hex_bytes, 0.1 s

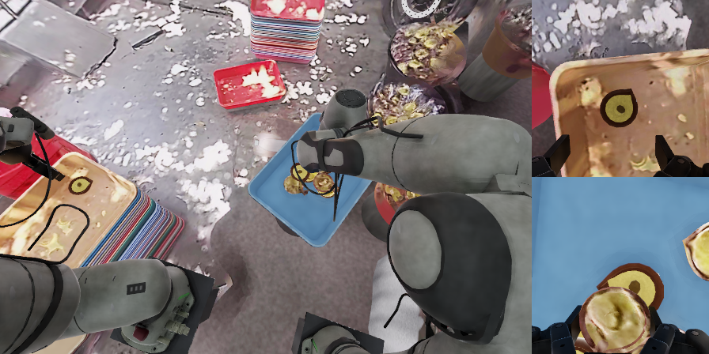R 187 798 383, 0 100 0, 88 0 -47, 70. L -643 686 310, 0 100 0, 84 0 -55, 88. Camera 1309, 0 92 39, 100 0 0

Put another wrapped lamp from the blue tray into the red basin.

81382871A800800800A7C800800800800800800000
